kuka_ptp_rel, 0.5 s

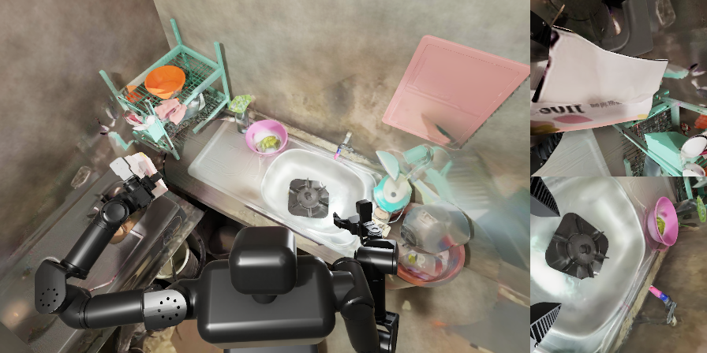R joints 26 -14 -29 -153 -6 71 40, 359 -332 271, 76 22 -61, 26 -97 -2, 94. L joints -117 95 -111 -123 142 19 67, 461 441 393, 58 21 -79, 54 -82 18, 79. Camera -116 -14 1444, 48 0 -88, -4 -100 -2

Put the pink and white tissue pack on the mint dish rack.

L: PTP_REL {A1 -5.01, A2 -25.90, A3 -20.40, A4 2.33, A5 -2.13, A6 -16.80, A7 -8.83}
L: GRIP(39.1)
